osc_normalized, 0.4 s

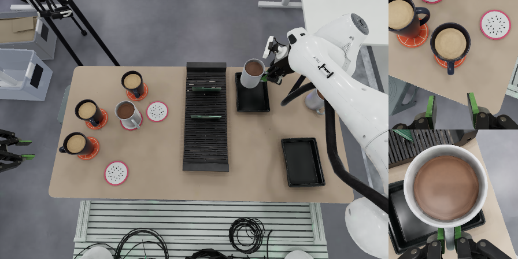R 744 -267 111, 10 41 -91, 97 -26 0, 11. L 419 567 182, 18 -40 -90, -91 -42 0, 43. Camera 294 2 855, 29 2 -96, 1 -100 -2

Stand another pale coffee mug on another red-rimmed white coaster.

[0.001, 0.001, 0.006, 0.000, 0.000, 0.000, 0.99, 0.000, 0.000, 0.000, 0.000, 0.000, 0.000, -0.03]
